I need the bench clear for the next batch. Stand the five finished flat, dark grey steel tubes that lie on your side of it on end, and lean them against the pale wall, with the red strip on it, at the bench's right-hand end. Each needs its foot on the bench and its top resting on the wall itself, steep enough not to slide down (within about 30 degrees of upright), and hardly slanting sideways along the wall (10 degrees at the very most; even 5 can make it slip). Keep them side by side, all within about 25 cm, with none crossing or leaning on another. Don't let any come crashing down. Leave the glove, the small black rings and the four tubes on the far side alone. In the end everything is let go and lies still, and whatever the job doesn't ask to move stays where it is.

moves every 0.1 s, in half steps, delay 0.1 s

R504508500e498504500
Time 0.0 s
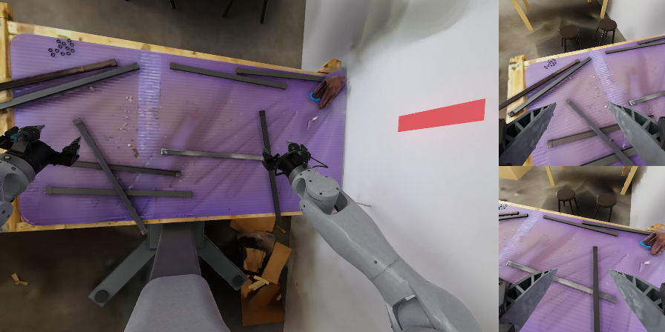C607 R575685265488581557598500521082e612584175 L429685270519581556595499470083e387588177

R518530495498502500500e494514500
R531562486496506500500e486528499
R542590471494506500500e478542498
R545610454492506501500e472550496
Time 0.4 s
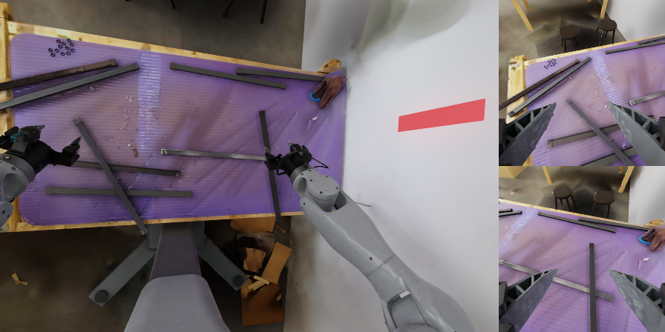C607 R582695263489582557598500518082e609588175 L429685270519581556595499470083e387588177

R547622438490506499500e466554497
R542626423490502499500e461556495
R537620413488500497500e460554495
R529608407486500497500e460550495
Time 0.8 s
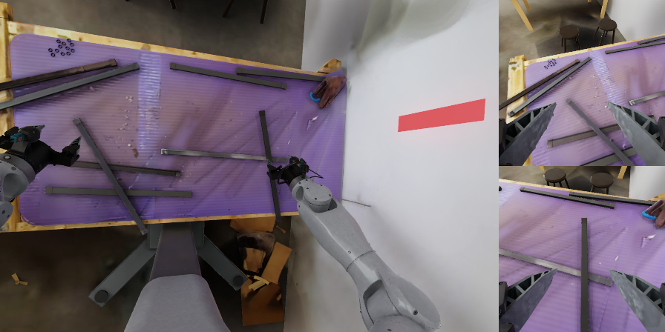C607 R592718250492585552599499517082e603597174 L429685270519581556595499470083e387588177

R517588414488498499500e463542495
R509566429490498499500e469532494
R502542454494498500500e480520498
R496518478e490510499
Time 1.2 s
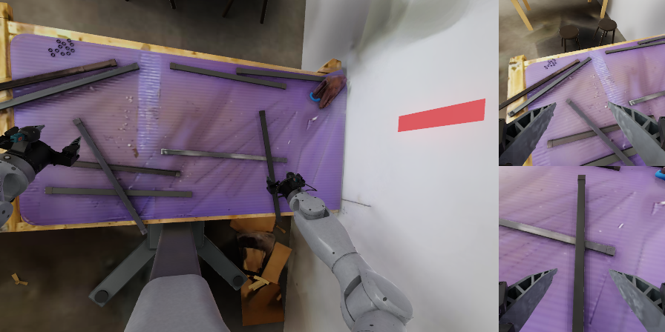C607 R595731236492588546598500518082e598604173 L429685270519581556595499470083e387588177

R497506492
R494502500
R494502498
R496502500
hold
R496500500
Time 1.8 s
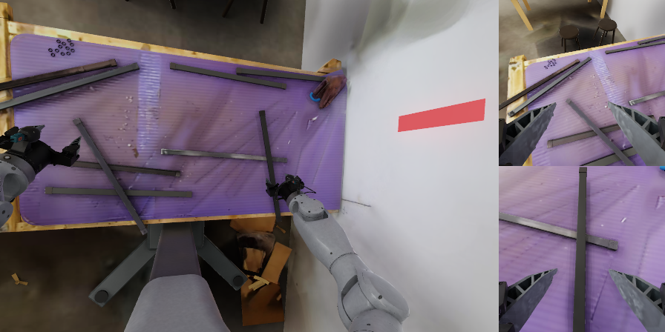C607 R595732235492589546598500518082e597604173 L429685270519581556595499470083e387588177

R494500500
R494500500
hold
hold
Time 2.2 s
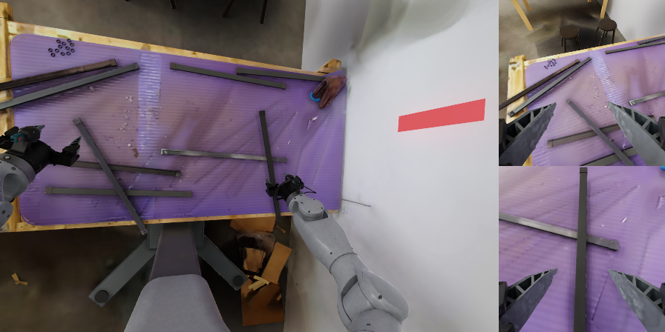C607 R595732236491589546598500518082e597605173 L429685270519581556595499470083e387588177

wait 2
R498512498500500500464
R498522498500500500464
R496520500500500500477
R494516502500500500495
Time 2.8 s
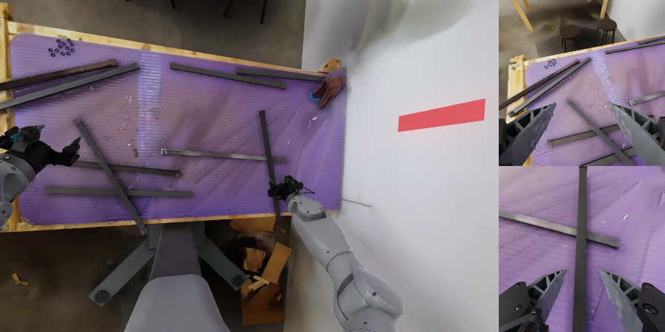C607 R595735235492589546598500518047e595607174 L429685270519581556595499470083e387588177

R496518502
R496518502
R494512502
R494510502
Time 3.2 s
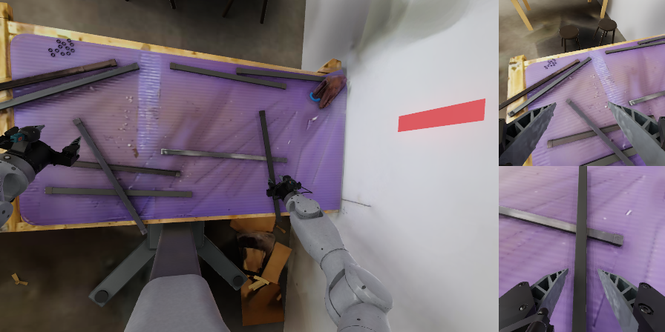C607 R595738235492589545598499518047e591609176 L429685270519581556595499470083e387588177

R496512502
R496508502500500500460
R494502504500500500460
R496500502500500500467
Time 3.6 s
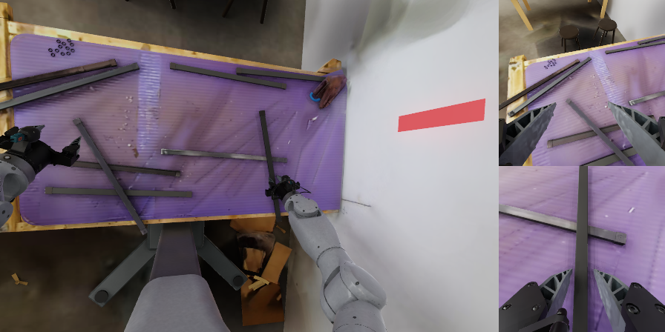C607 R595739235492589546598499518026e590611177 L429685270519581556595499470083e387588177

R498500502500500502482
R498500502500500502482
R498500502500500500482
R498488502
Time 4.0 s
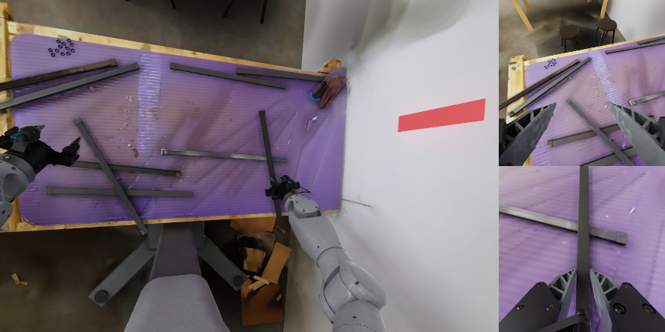C607 R595739235492589546598500518019e590610176 L429685270519581556595499470083e387588177

R498476502
R506478500
R514478499
R510472499
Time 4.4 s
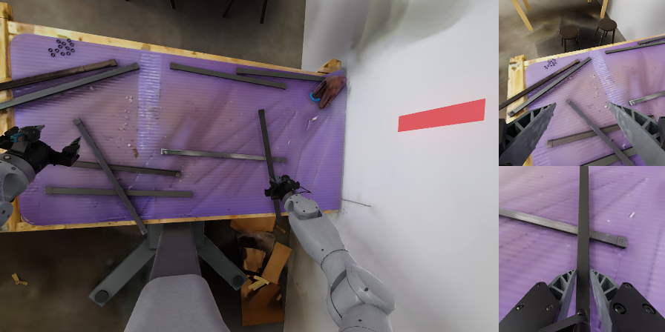C607 R593736235491589545598500518019e593608175 L429685270519581556595499470083e387588177

R510478501
R512490499
R510496499
R508498501
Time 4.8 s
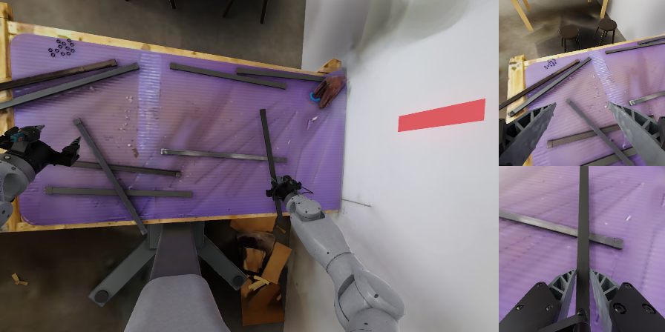C607 R593734235491589545598500518019e596606173 L429685270519581556595499470083e387588177

R508498501
R508498501
R506498502
R506498502
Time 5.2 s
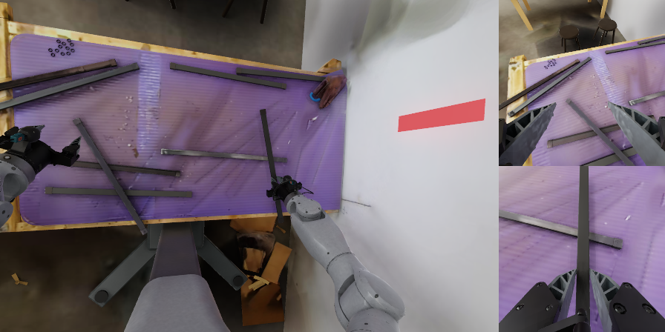C607 R594734235492589545598500518019e596605173 L429685270519581556595499470083e387588177

R506498502
R506498502
R506498502
R504498502
R504498502
R502498502
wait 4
R500496502500498500490e502498500
R496490504498490500490e508492501
R492482503496478500490e516484503
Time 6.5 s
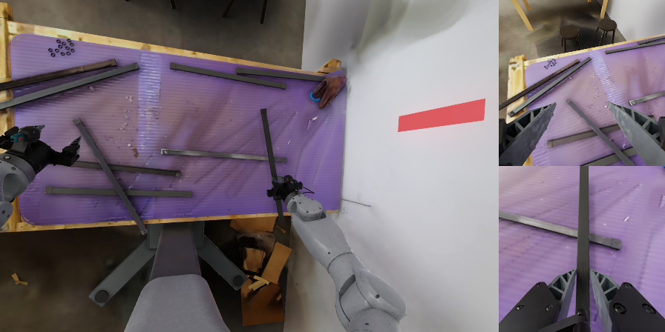C607 R594733235490589545598500521019e597604173 L429685270519581556595499470083e387588177

R492472503494468500490e522476504
R496464500490458497490e529468506
R504454496487452493490e533462506
R515446491485448491490e537454507
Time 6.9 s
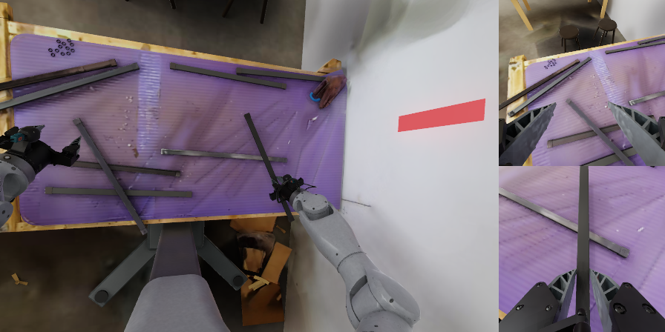C607 R591726234480592533588501548020e602599174 L429685270519581556595499470083e387588177

R531442482481446487490e539448507
R550436474478446480490e539442505
R568428473478448474490e538438503
R584420471478450470490e536434501
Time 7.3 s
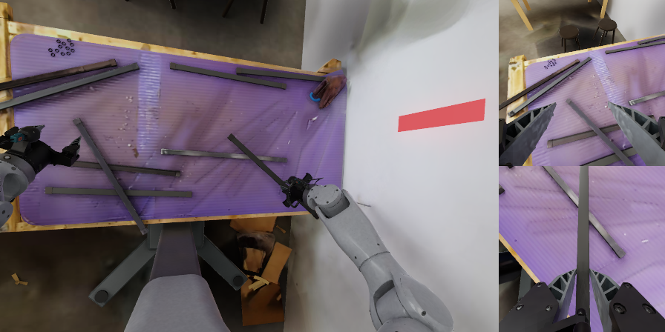C607 R598716228482598513566502575020e608590175 L429685270519581556595499470083e387588177

R600414474475454464490e532432502
R609406480477460460490e528432500
R611398487481466457490e524432498
R610394491483472457490e520434496
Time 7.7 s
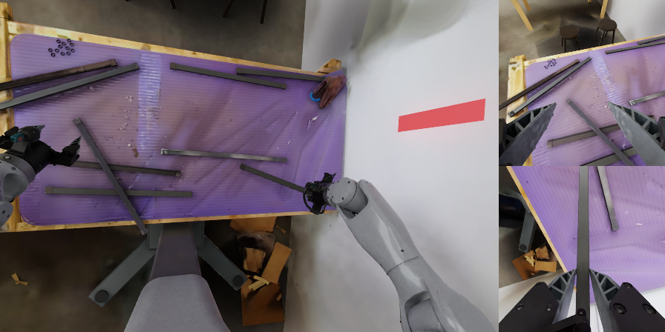C607 R620697221511599491537504593019e615576175 L429685270519581556595499470083e387588177

R602394498485476459490e516440497
R591398503489482461490e512446497
R577406506493486464490e510452495
R561422505496490470490e506460496
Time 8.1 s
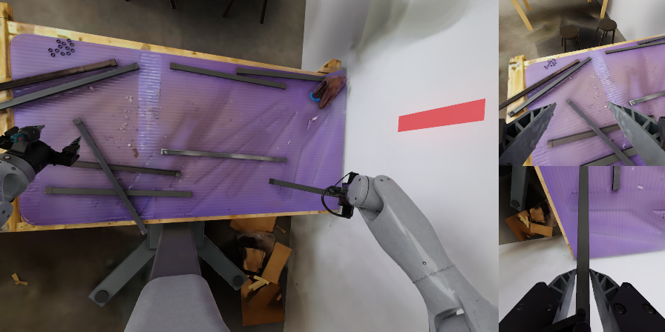C607 R639677221540591486525504597020e617566174 L429685270519581556595499470083e387588177

R543440507498494478490e504472496
R524464504499496488490e502484498
R510484501e500494498
R504498496
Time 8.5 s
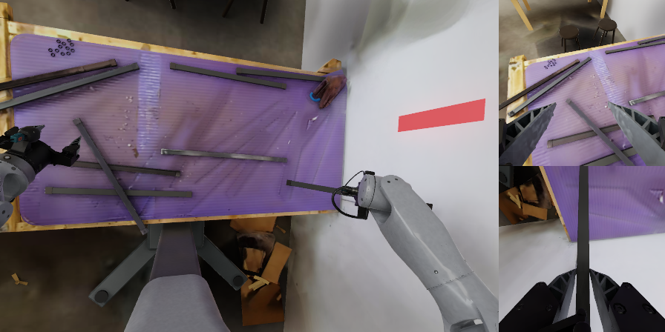C607 R644669222549586487522502597020e618561174 L429685270519581556595499470083e387588177

R502500496
R502500496
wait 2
R525508482499496488490e500504498
R570518448497486462490e500510494
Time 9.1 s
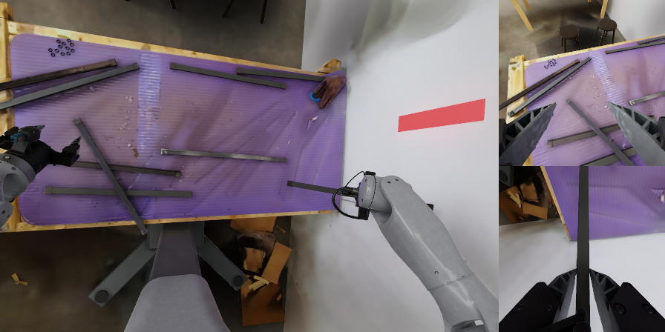C607 R646669222552585488521501598020e618561173 L429685270519581556595499470083e387588177

R594522418494476446490e499512492
R564522425493476460490e499512492
R521516458495488484490e500508496
R501508488
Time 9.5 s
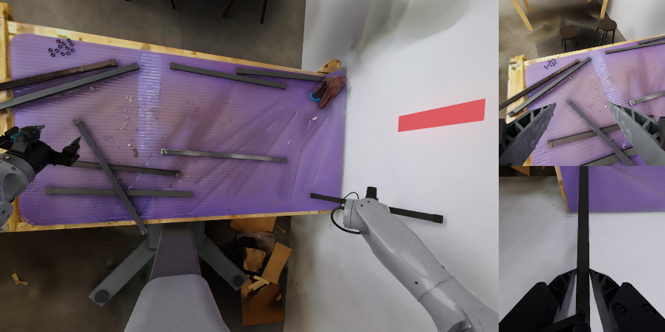C607 R660671210574567495507500600020e618562172 L429685270519581556595499470083e387588177

R498506498
R498504500
R498504500
R496504500
R496504500
R496504500
R496504500
R496504500
R498504500
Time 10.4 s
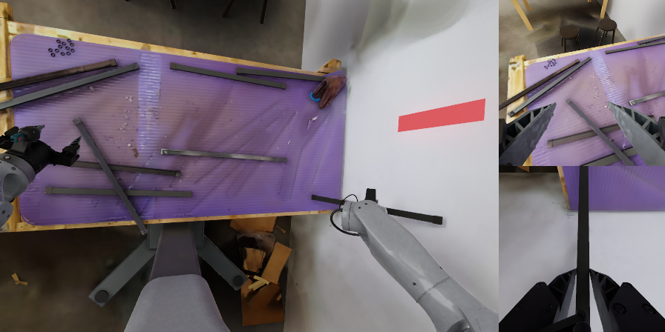C607 R660671210574567495507500600019e618563172 L429685270519581556595499470083e387588177

hold
hold
hold
R508506499500500500507
R516510499
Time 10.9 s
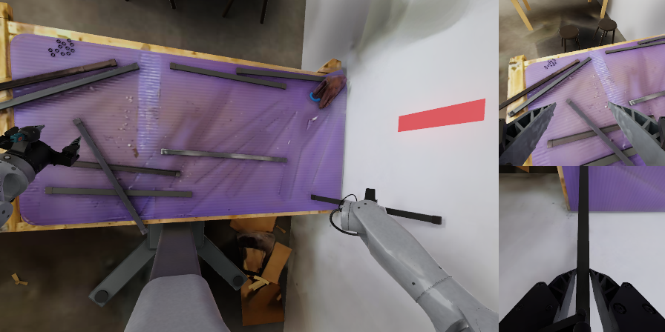C607 R660672210574567495507500600019e618563172 L429685270519581556595499470083e387588177

R514510499
R512510497
R512512499
R514510497
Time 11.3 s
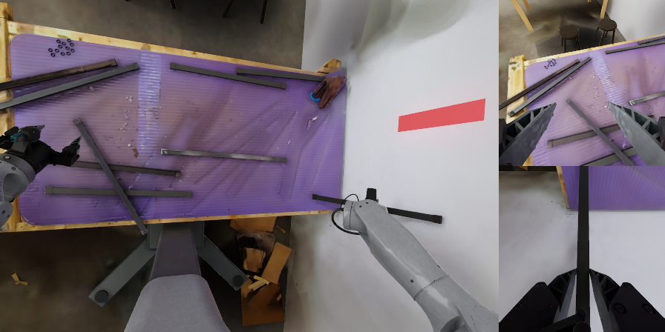C607 R664674210574567495507500600020e618565172 L429685270519581556595499470083e387588177

R508508499
R506506500
R506506500
R506504500500500502520
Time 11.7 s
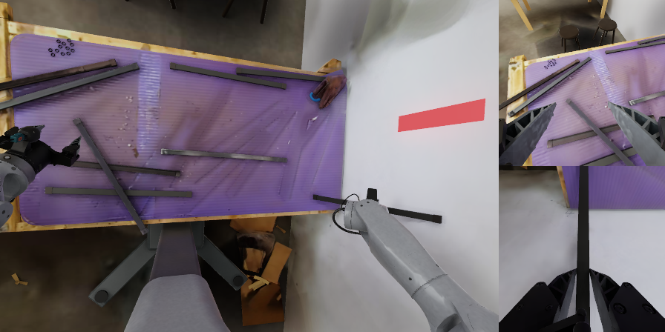C607 R665675210574567495507500600020e617566172 L429685270519581556595499470083e387588177

R502502500500500502520
R500500500500500500513
hold
hold
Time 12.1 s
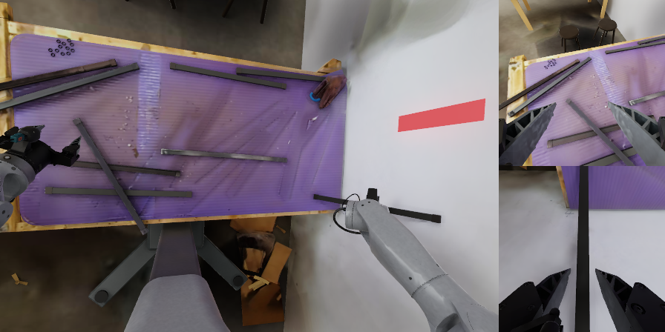C607 R666675210574567495507500600039e617566172 L429685270519581556595499470083e387588177

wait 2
R496498500
R490496501
R490496501
R492494501
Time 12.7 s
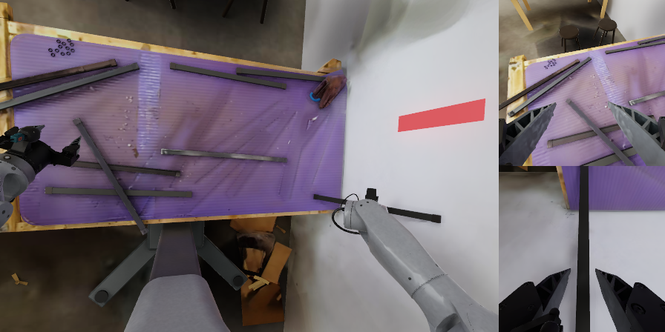C607 R663676210574568495507500600039e617566172 L429685270519581556595499470083e387588177

R496492500
R496492500
R496492500
R496492500
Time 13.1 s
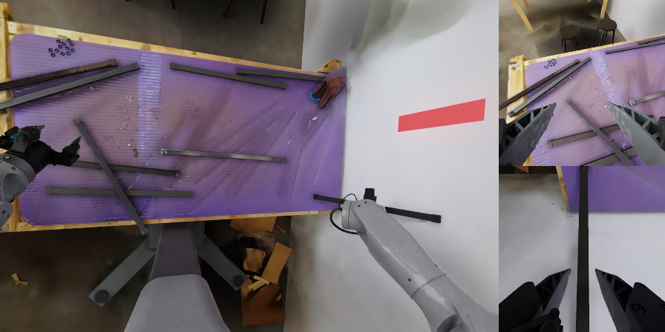C607 R662675210574568495507500600039e618565172 L429685270519581556595499470083e387588177

R496492500
R496492500
R496492500
R496492500
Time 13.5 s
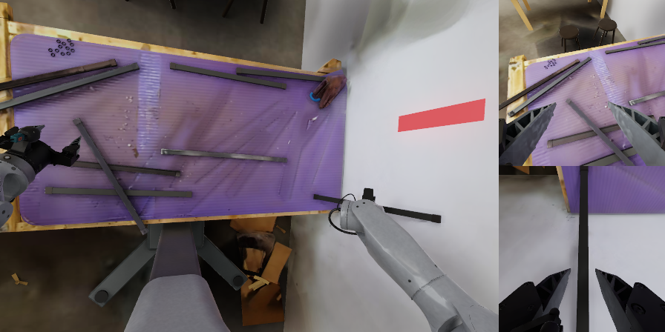C607 R660674210574568495507500600039e618565172 L429685270519581556595499470083e387588177

R498492502
R500492502
R504494502
R504494500
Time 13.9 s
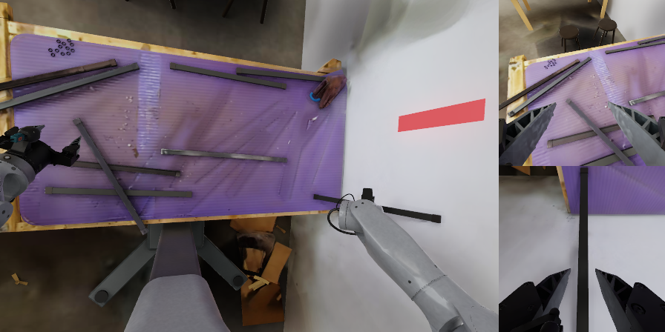C607 R659674210573568495507500600039e618565172 L429685270519581556595499470083e387588177

R506496500
R506496500
R504496500
R504496500
R504496500
R504496500
R504496500
R504496500
R504498500
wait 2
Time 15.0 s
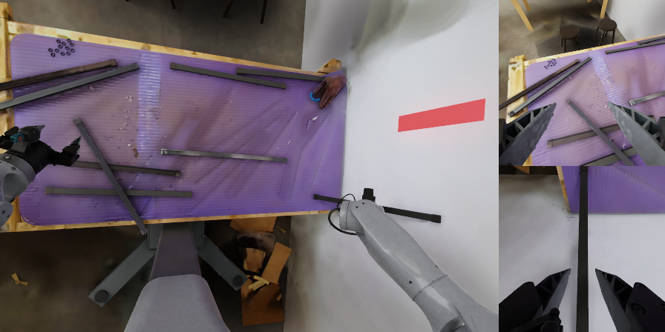C607 R660673210574567495507500600039e618565172 L429685270519581556595499470083e387588177

hold
R496508502500500502500e500506500
R481534510501502510500e496524500
R456572522504504520500e490552503
R422608534506504530500e481580510
R391634549507504538500e469600516
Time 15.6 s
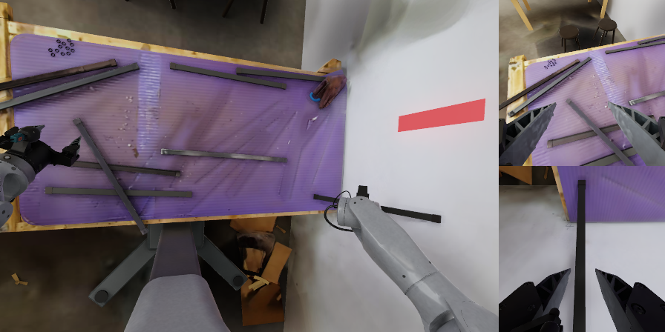C607 R654684213566575495509499600039e615573173 L429685270519581556595499470083e387588177

R360648563507502544500e454614526
R325654578510502549500e439620535
R294650590510500553500e423618546
R269636600510498555500e410612555
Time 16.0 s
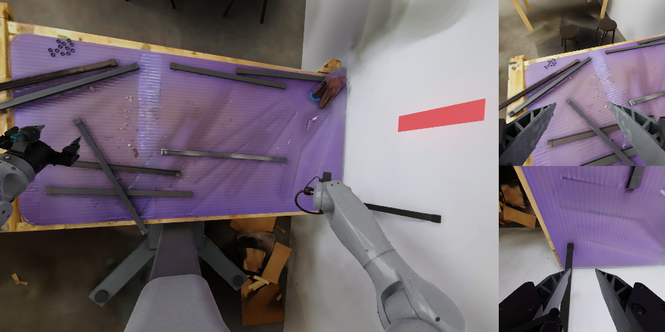C607 R624713227539592498510497599039e605593179 L429685270519581556595499470083e387588177

R249612606512496555500e400598560
R241586604512496553500e395582562
R249560596512494549500e394566560
R268536586511492543500e400548556
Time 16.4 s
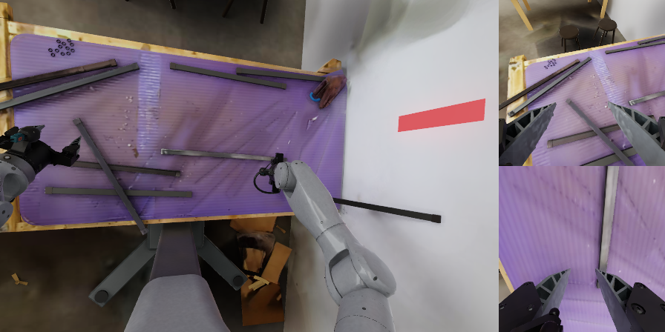C607 R577731246504600507509493599039e587609190 L429685270519581556595499470083e387588177

R301518570509492535500e412534549
R344506552506494528500e431522537
R400500532503498518500e456512523
R453500514501500508500e479506510
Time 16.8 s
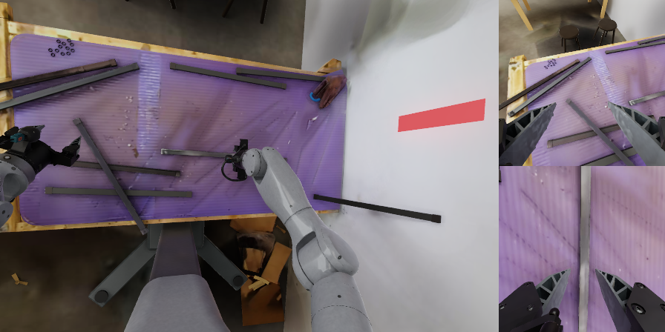C607 R548734256484598511507490599039e575615197 L429685270519581556595499470083e387588177

R484500503
R492500501
R490500501
R490500501
R490498501
R490498501
R492498501
